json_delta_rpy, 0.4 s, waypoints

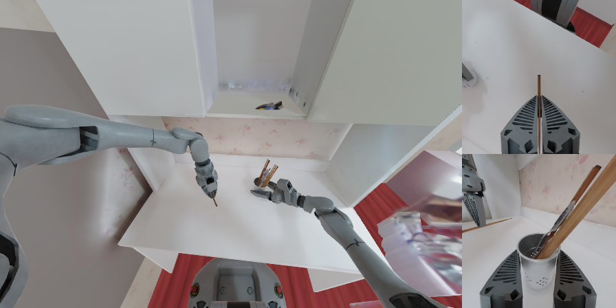R 546 -132 56, 63 68 -37, 73 -68 0, 100. L 463 131 85, -3 -8 -100, -43 90 -6, 6. Base. Camera 54 23 699, 78 1 -62, 0 -100 -1

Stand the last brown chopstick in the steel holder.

{"right": {"position": {"x": 0.1, "y": 0.0, "z": 0.3}, "grip": 0.80}, "left": {"position": {"x": 3.6, "y": -46.9, "z": 39.4}, "rotation": {"roll": -15.6, "pitch": 7.2, "yaw": 16.6}, "grip": 0.01}}
